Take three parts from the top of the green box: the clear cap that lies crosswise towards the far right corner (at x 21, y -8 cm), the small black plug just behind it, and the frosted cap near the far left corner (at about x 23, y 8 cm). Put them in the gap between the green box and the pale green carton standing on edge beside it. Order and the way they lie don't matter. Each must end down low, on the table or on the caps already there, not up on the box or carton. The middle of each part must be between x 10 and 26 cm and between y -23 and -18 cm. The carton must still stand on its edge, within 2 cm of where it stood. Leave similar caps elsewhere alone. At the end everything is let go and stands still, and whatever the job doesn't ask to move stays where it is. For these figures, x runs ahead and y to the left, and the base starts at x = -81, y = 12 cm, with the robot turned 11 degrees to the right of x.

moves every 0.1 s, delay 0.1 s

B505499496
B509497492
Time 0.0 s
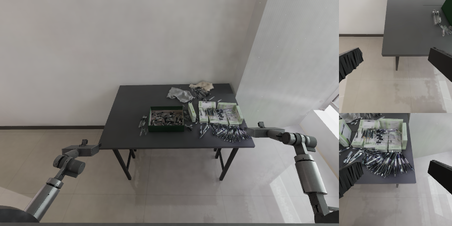C546 R626708409498568573600502501096e632669273 L368721392500568574600500500096e365672255 E500547

B514496489
B518495487
B520494485
B521494484
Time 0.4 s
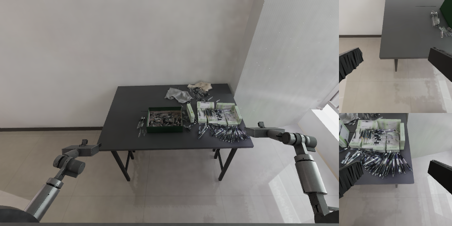C546 R625706413498568573600502501096e630667277 L367719397500568574600500500096e363670260 E500547

B521493484
B521493484
B521493484
B521493484
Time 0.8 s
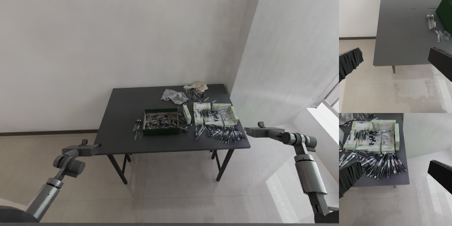C546 R628708412498568573600502500096e632670277 L370722399501568574600500499096e365672261 E500547

B521493484
B521493484
B521494484
B521494484
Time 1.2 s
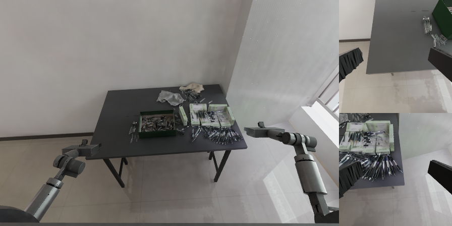C545 R631704413498568573600502501096e636666277 L372718397500568574600500499096e369668260 E500547

B521494484
B521493484
B521493484
B521493484
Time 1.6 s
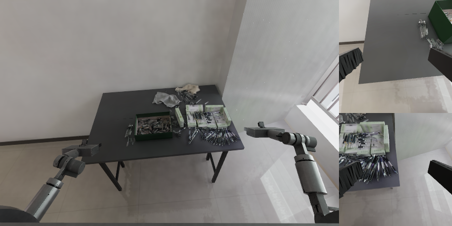C546 R628706412498568573600502501096e633668276 L369720396500568574600500500096e366670258 E500547

B521493484
B521494484
B521494484
B521494484
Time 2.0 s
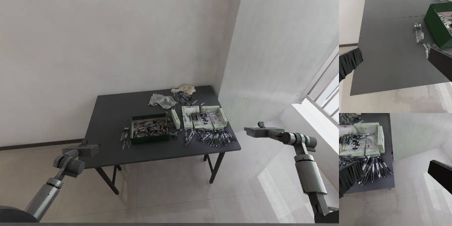C546 R629707413498568573600502500096e634668277 L371720398501568574600500499096e367670261 E500547

B521493484
B521493484
B521493484
B521493484
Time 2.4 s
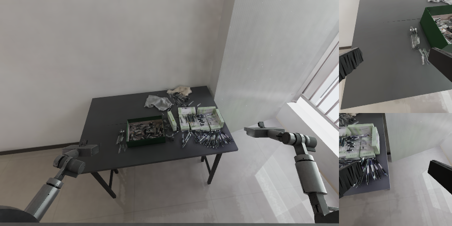C545 R625706416499568573600502500096e628667280 L366719403501568574600500498096e361670266 E500547

B522494484
B522494484
B522494484
B521494484
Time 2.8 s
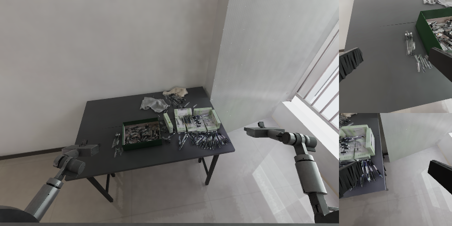C547 R628710409498568573600502501096e633671273 L369723392500568574600500500096e367674255 E500547

B521494484
B521493484
B521493485
B521493484
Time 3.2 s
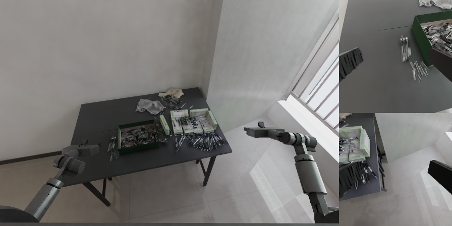C545 R628708413498568573600502500096e632670278 L369722400501568574600500499096e365672262 E500547

B521494484
B521494484
B521494484
B521494484
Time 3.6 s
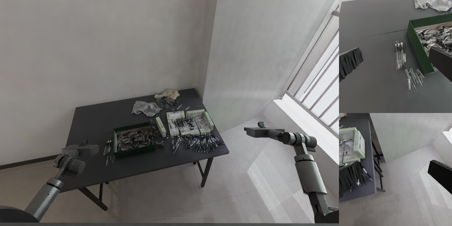C546 R629703409499568573600502499096e632664273 L370716396501568574600500498096e365666259 E500547

B522494484
B522494484
B522494484
B521494484
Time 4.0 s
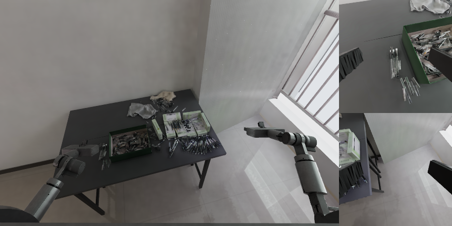C546 R629706410498568573600502500096e633668274 L370720395501568574600500499096e366670258 E500547

B521493484
B521493484
B521494484
B521494484
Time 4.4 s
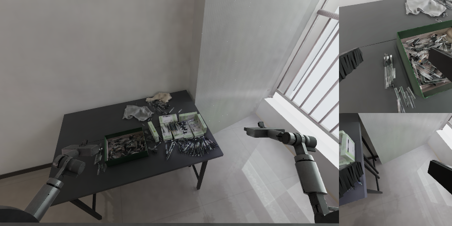C546 R624704411499568573600502499096e627666276 L365718399501568574600500498096e360668261 E500547

B521494484
B521494484
B522494484
B522494485
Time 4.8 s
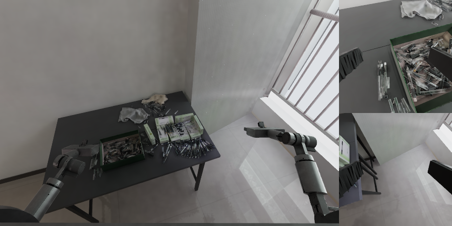C545 R627706412499568573600502500096e631668277 L368720399501568574600500499096e363670262 E500547

B522494484
B522494484
B521494484
B521494484
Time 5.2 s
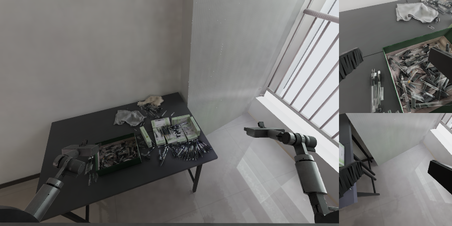C546 R629706412499568573600502500096e633667277 L371719399501568574600500499096e366670262 E500547

B521494484
B521494484
B521494484
B521494484
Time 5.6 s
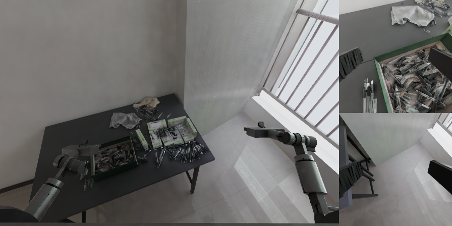C546 R625708410499568573600502499096e628669275 L366721398501568574600500498096e361672261 E500547

B521494484
B522494484
B522494484
B522494484
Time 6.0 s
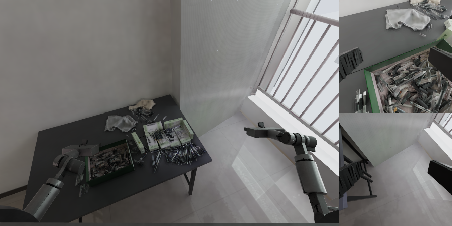C545 R626708412499568573600502500096e630669277 L368721399501568574600500499096e363672262 E500547

B522494484
B521494484
B521494484
B521494484
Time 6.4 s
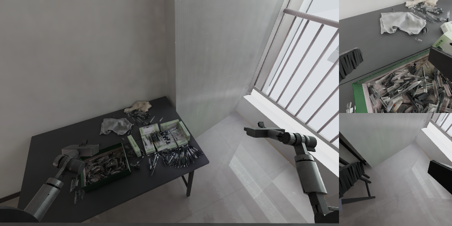C546 R628707414498568573600502501096e633669278 L370721398500568574600500500096e367671261 E500547

B521494484
B521494484
B521494484
B522494484
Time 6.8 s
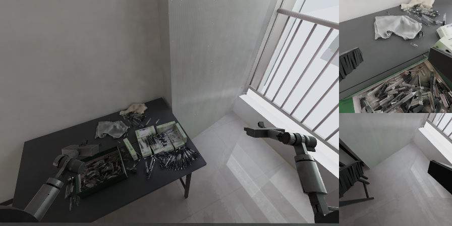C546 R629708411499568573600502500096e633670276 L370722398501568574600500499096e366672261 E500547

B522495484
B522495484
B522495484
B521494484
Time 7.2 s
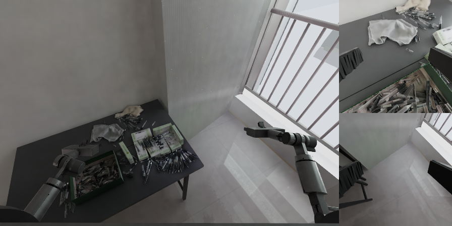C545 R622702415498568573600502501096e628663280 L364715398500568574600500500096e361666261 E500547

B521494484
B521494484
B521494484
B521495484
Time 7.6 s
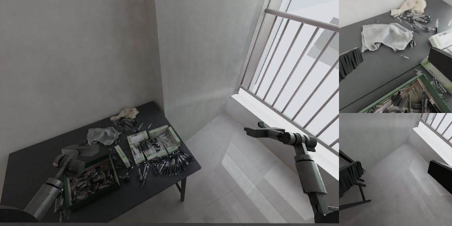C545 R628705413499568573600502499096e631667277 L369719400501568574600500498096e364669263 E500547

B522495484
B522495484
B522494485
B522494485
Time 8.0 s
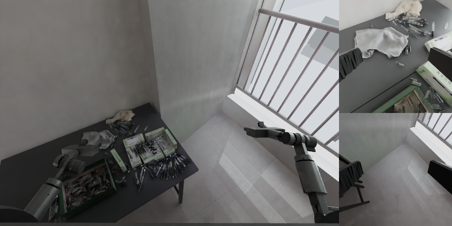C546 R625703412498568573600502500096e629665277 L367717398501568574600500499096e362667261 E500547

B517496488
B512497492
B507498495
hold
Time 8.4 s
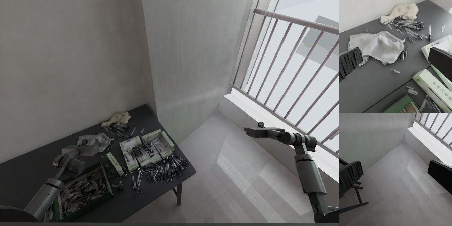C545 R625705413498568573600502500096e629666277 L367718399501568574600500499096e362669262 E500547

hold
hold
hold
L499502498499499500500e501500501
L497508492495496498500e504501502
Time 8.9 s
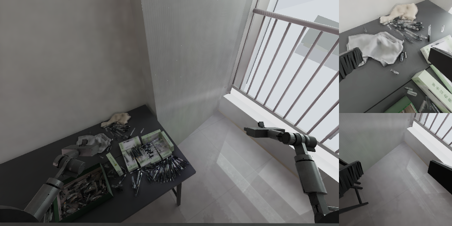C545 R627704415498568573600502501096e633666279 L369718398500568573600500500096e367668261 E500547

L495514485490492496500e509501505
L495517478486489495500e513501507
L497519470484486494500e515501508
L499519464482485493500e517501508
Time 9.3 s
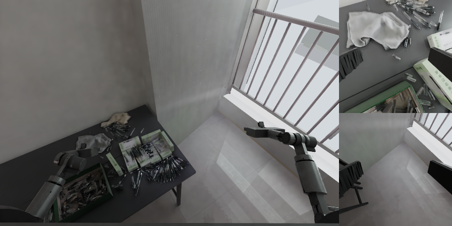C545 R627704415498568573600502501096e633666279 L366725389495580559599496515096e371669263 E500547

L502517459480485493500e518501510
L505512456480484493500e518500510
L508508456481485494500e517500508
L510504459483487495500e515500507
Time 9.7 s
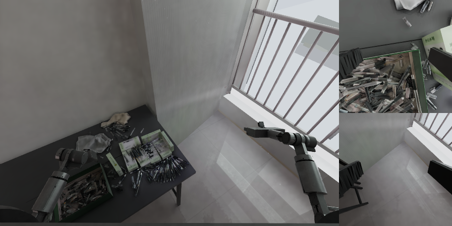C545 R627704415498568573600502501096e633666279 L367733369493595529591495540096e378669267 E500547

L510500464486489496500e513499506
L509499473489492497500e510499505
L506499486494496498500e506499504
L502499496e502500501
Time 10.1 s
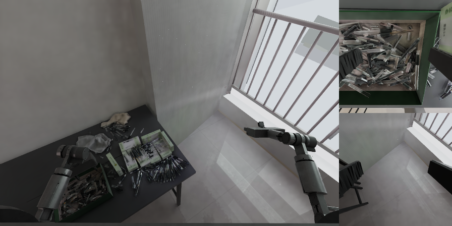C545 R627704415498568573600502501096e633666279 L371733355495600508584500554096e383669269 E500547

hold
hold
hold
hold
L498506502499498500485
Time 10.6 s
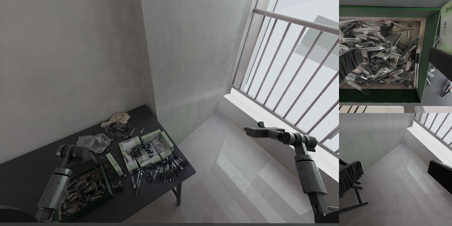C545 R627704415498568573600502501096e633666279 L371733354495600508584500554096e383669270 E500547

L495511503497496500485
L494510504497496500495
L495510504498496500500
L498505502
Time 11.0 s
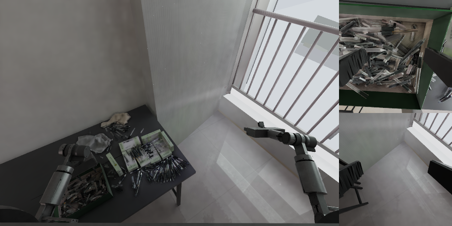C545 R627704415498568573600502501096e633666279 L370737355495600504581502559082e383669273 E500547

L498504502499498500484
L496508503498497500484
L496508503498498501495
L496506502499498501500
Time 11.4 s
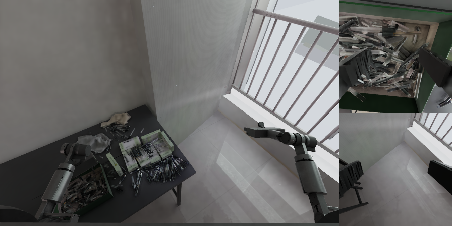C545 R627704415498568573600502501096e633666279 L368740356495600501579503562067e383668276 E500547

L497506502499497500500
L497505502
L498503502499499500500
L498504501499498500484
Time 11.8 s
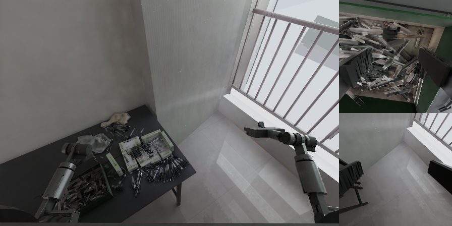C545 R627704415498568573600502501096e633666279 L367743357494600499577505564066e383668278 E500547

L498504502499498500484
L498504501
L498503502
L498503501499499500500
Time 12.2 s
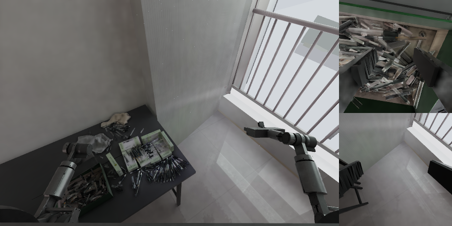C545 R627704415498568573600502501096e633666279 L366744357495600498575506565051e382668279 E500547

L498503501
L499502501500499500500
L499502501
L499502501499499500500
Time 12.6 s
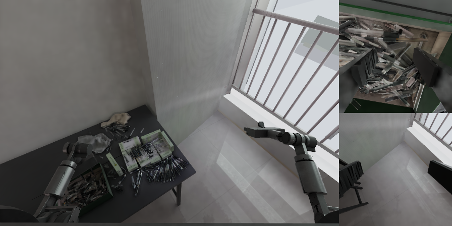C545 R627704415498568573600502501096e633666279 L366746358495600497574506567051e382667281 E500547

L499502501
L499502501
L499502501500499500500
L499502501
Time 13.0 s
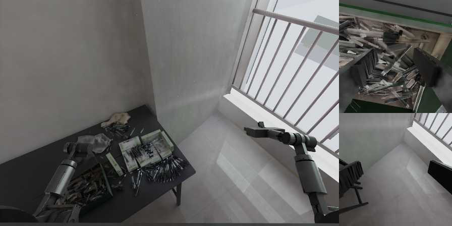C545 R627704415498568573600502501096e633666279 L365746358495600496574507567051e382667282 E500547

L499501501499499500500
L499501501
L499502501
L498502500
